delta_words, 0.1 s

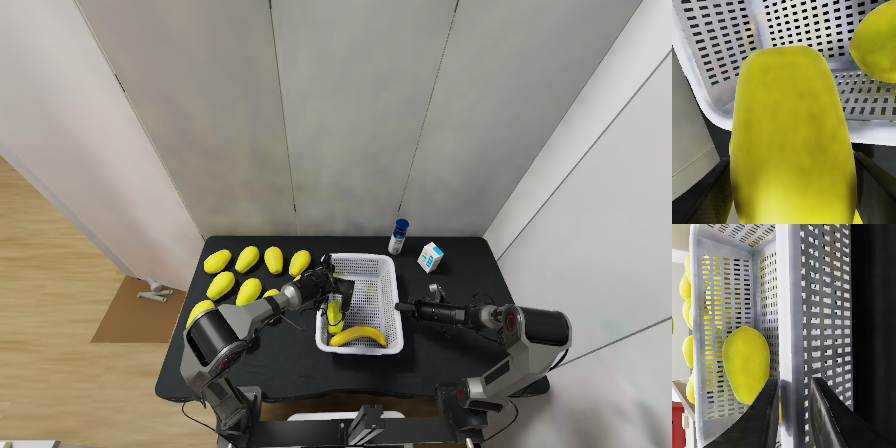R 227 873 391, -77 52 36, 55 83 -2, 14. L -18 806 443, 1 87 50, -20 49 -85, 64. Camera 977, 2 76 64, 100 -3 0

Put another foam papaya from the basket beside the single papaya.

R right 1 down 2 tipnear 1 close 9 L left 31 down 2 near 30 tipnear 5 ccw 2 tipleft 1 close 19
